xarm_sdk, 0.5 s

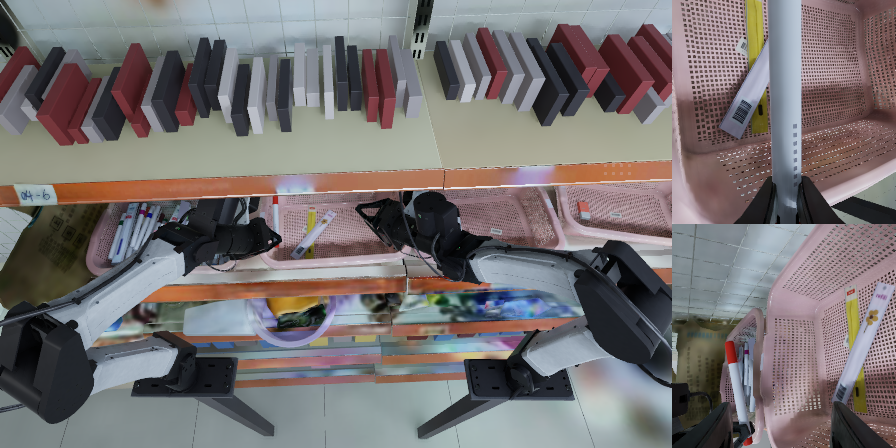R 302 -34 168, 59 73 -34, -1 -41 -91, 46. L 259 168 134, 43 -55 -72, -4 -81 59, 11. Camera -178 20 867, 55 1 -84, 1 -100 -1
right.set_servo_cartesian([301.7, -33.6, 168.3, -110.5, -13.6, -34.1])
right.set_gripper_position(395)
left.set_servo_cartesian([258.8, 167.6, 133.6, 140.9, -21.5, 13.8])
left.set_gripper_position(97)

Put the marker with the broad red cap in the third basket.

right.set_servo_cartesian([301.7, -33.5, 168.4, -110.4, -13.6, -34.1])
right.set_gripper_position(399)
left.set_servo_cartesian([269.9, 86.3, 145.3, 125.8, -12.4, 13.4])
left.set_gripper_position(0)
